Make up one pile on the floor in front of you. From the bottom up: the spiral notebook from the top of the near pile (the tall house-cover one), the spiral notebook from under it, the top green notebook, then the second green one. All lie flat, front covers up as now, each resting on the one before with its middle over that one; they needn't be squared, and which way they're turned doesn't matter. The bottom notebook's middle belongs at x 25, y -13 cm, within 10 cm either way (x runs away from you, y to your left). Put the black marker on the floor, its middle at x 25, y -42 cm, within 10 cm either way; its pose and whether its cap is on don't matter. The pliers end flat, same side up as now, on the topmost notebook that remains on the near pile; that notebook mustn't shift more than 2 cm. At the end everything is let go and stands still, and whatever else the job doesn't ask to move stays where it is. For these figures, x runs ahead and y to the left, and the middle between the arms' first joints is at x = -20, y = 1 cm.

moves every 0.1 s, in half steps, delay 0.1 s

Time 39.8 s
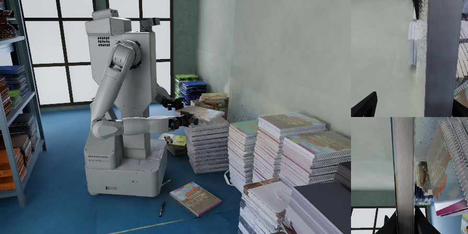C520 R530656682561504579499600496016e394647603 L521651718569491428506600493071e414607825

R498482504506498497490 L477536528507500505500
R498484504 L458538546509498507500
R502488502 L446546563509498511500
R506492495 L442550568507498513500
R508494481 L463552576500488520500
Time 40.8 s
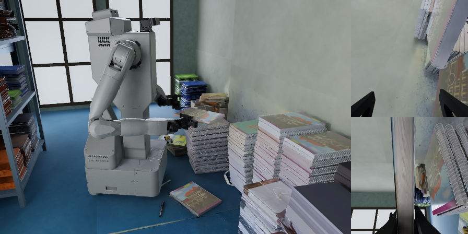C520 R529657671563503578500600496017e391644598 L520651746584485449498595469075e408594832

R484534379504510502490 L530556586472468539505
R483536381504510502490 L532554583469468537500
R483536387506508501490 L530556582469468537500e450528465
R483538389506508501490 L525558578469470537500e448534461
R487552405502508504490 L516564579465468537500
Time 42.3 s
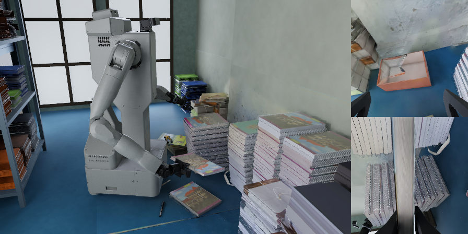C520 R522724625573522564483597485017e397644592 L534680805583546532522526406084e389616807

R514614517489506513490e558534557 L459600534462468524500e486562419
R514598519493506513490 L452606527460462520500
R512582517495504511490 L450606519462460518500
R513550509496502504490 L449600513467460515500
R514526503498502500490 L451596509469458513500
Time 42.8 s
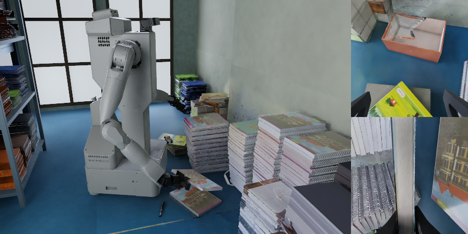C520 R523750628572537559471593476017e409650602 L524699817559568543553506416084e388630789

R512504501 L448598501471456509500
R508496503 L447598493473456507500
R504494504 L444598485476454504500e523554379
R502496504 L444596481480450502500e530554371
L440600478480444500500e539550362
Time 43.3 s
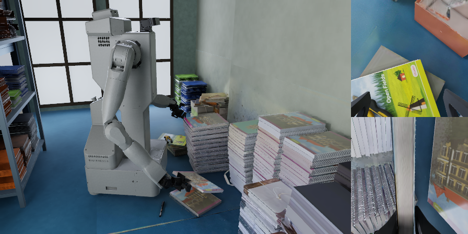C520 R524752628572538558471593476017e412651603 L511715823534579551583500445084e392642768

L433610468480440500500e549546363
L431612466480436500500e556538372
L430612464480436500500e564532387
L440608463482440498500e566526409
L452598462484448498500
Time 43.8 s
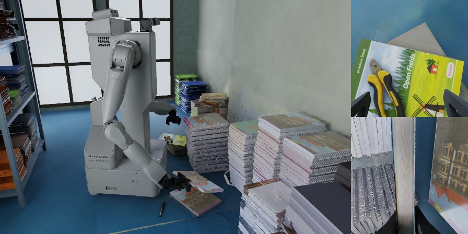C520 R524752628573537558471593476017e412651603 L493734823503585553600499496084e403651743

L467580469488460497500
L476564482492468497500
L487548487496482496500
L491538485496490498500
L495528486
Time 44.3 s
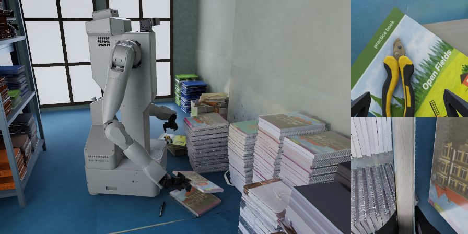C520 R524752628573537558471593476017e412651603 L484746821487588546596500529084e414654735

L496524484
L497518486
L497518488
L497518488
L497514492
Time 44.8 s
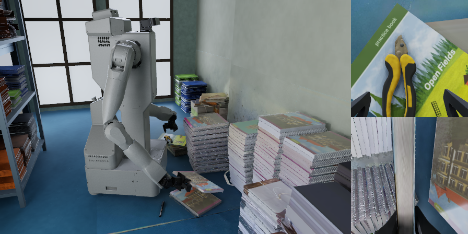C520 R524752628573537558471593476017e412651603 L483748820485588545595500530084e415654734

L502508496
L506504497
L504502500
hold
hold
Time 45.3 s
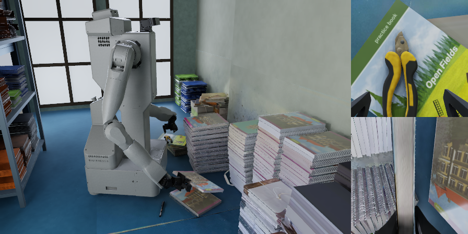C520 R524752628573537558471593476017e412651603 L484749820486589544596500530084e415654734

hold
R500510500 L494508503
R500522500 L493516507
R502548500 L485532513
R504566500 L480542520
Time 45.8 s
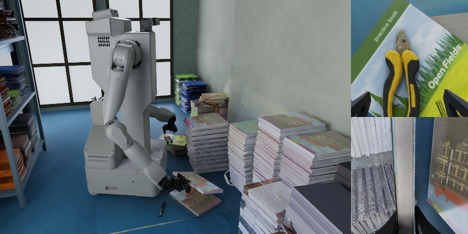C520 R524755628573536558472593477017e416652604 L482752819487589544596500529084e415654734

R506566499 L484540524
R510554501 L492534525
R512534501 L504528516
R512526499 L507524509
R504518498496500502514 L507520505
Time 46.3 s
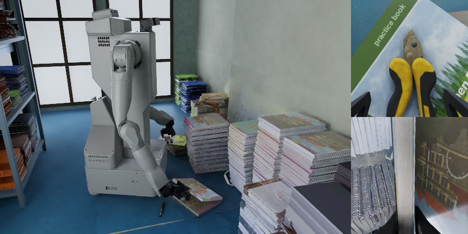C520 R523768628573537558471593477017e432654610 L478762822486589544596501529084e417654738

R500514496494500505506 L507516505
R491518495495500507524 L507506507502502500460
R479534490489498513518 L509500509502502498460
R473538489487498515531 L507500507500502498460
R473536489489498513521 L504500504500500498460
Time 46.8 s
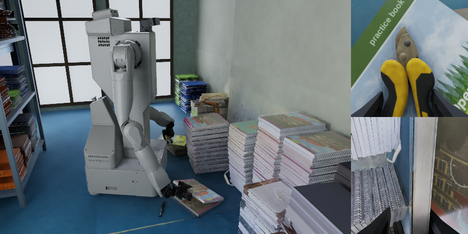C520 R526768628574536557472593478046e436654612 L478765822486588545596501529055e419655739

R471538489489498515531 L504500504500500498460
R469540487487498515521 L506500503500500498460
R460540482486498517519 L506500503
R454536476488498517509 L506500501e495500513
R445530473488496517505 L506500501e495500513
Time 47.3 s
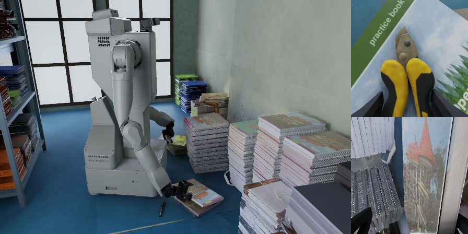C520 R526770628573540556469592476087e434654611 L478765822486588545596501530055e419655739

R434534466486496519500 L507500505
R434534462486498519500 L504500504
R436534466486498519500 L504500504
R452530478487496515500 L504500504
R463532487489496513500 L504500504
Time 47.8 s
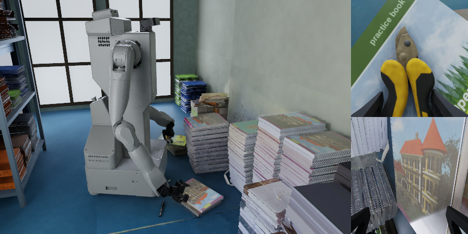C520 R520769623571545555464589473089e425653607 L478765822485588544595501530055e419655740

R467536489489496513500 L504500504
R467536489489496513500 L504500504
R467534489489498513500 L504500504
R465536489489498513500 L504500504
R471526495493498511500 L504500504
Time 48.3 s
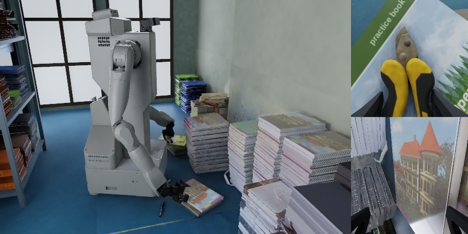C520 R519770623570547554463588471089e424653607 L478765822485588544595501530055e419655740

R481518494495498507500 L504500504
R492508497 L504500504
R498504496 L504500504
L504500504
L504500504
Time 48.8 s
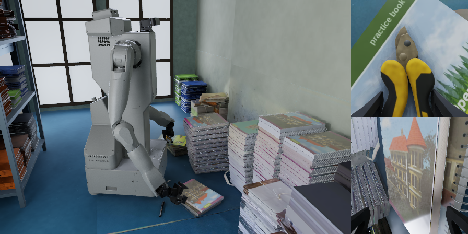C520 R516773622568551553460586469089e422653606 L478765822485588544595501530055e418654740

L506500503
R498490498 L504492504
R496480496 L504486504
R487454493 L504460502
R479438488 L502434504
R466442481499508510500 L522414504502514500490
R454462478496514520500 L536408499500524500490
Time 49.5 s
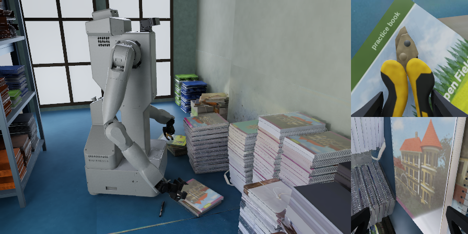C520 R515764620567553552458585467089e411651603 L480756823488589544596500527055e415654740

R444490483495522531488 L560398498502538500490
R440514484492528539488 L579392503504546500490
R441524490492530543486 L587388506504550500490
R443524495492532541493 L586386514506550499490e491496529
R447524491492532541488e472506567 L586384514506550499490e500498526
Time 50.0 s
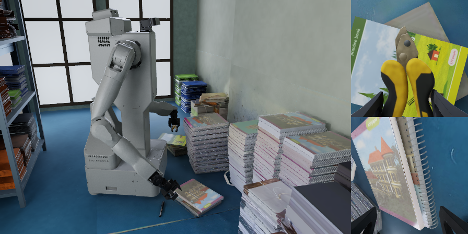C520 R501765610554578531427562473072e395648606 L498733819505590544599500490055e406652744

R450522485492534541492e486508568 L585388502504550500490
R454522486492534541488 L585390490502552498490
R455522490492534541492 L580384494504552498490e499494552
R457522488490532539489 L566386494506552499490e497490557
R460522486489532537493 L563388482506552499490
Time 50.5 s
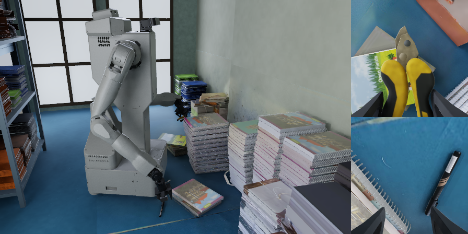C520 R486772603524597509403525493052e392650618 L518708817525590537584499446055e405650755

R471518487493526531491 L561390466504556498490
R477516490494522527495 L551388467506556497490
R487510495496516518500 L542390460506556499490e480428675
R494506499497510510500 L541386450506562501490e490400708
R500504502 L545382425506570501490e508376728
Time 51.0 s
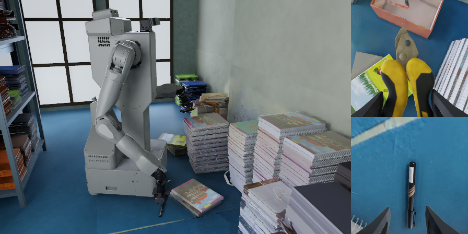C520 R478776599501600499401501511041e398652624 L530687808539589524556498418055e403644775

L551374403506580499490e529352744
L556380374504586500490e555344740
L558388350504592502490e578340732
L559406322504594502490e605346715
L559422298504594502490e631354696
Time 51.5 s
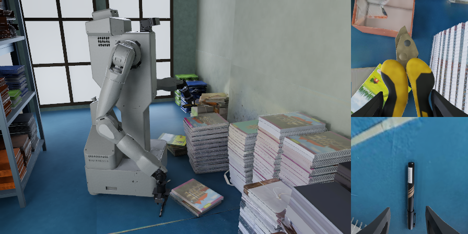C520 R478776599500600499401500512041e399652624 L537675799545588514532498405055e406632799

L557450276504592502490e654374666
L558472259504588502490e673400634
L557490254504582502490e684430597
L555506258504576500490e686460559
Re497498486 L550516286506564497490e672478532
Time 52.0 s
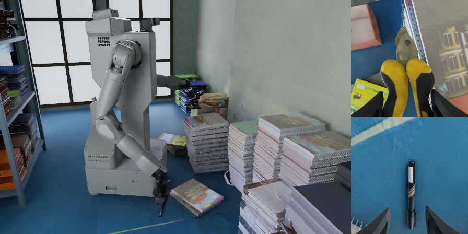C520 R478776599500600499401500513041e399652624 L545673770545589496497497400055e421622815

Re497498486 L548528307506556497490e660492511
L541534341506546497490e641492507
L538540370506538495490e625490504
L533540406506528495490e607482510
L528538439506520495490e588476514
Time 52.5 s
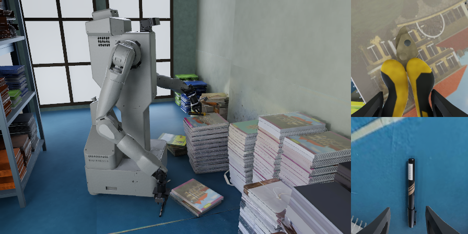C520 R478776600500600499401500513041e399652624 L549678745542589485474496404055e439621818

L527530469505512493490e570472517
L525520492505504493490e552472517
L525498510503500494490
Re497498490 L523490512501498494490
Re497498490 L517492510504498496490
